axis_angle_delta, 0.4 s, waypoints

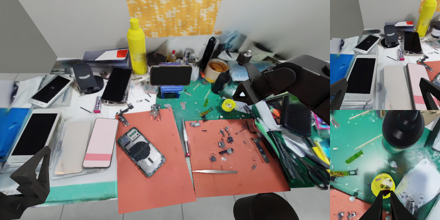R 626 -282 65, 31 15 -94, 44 -90 0, 10. L 441 242 148, 94 2 -35, 2 -100 0, 99. Camera 364 -4 422, 52 -9 -85, -6 -100 7

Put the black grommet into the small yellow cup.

right position: -0.1 0.2 -0.6; rotation: 0.13 -0.12 0.98 0.4; gripper: 0.4
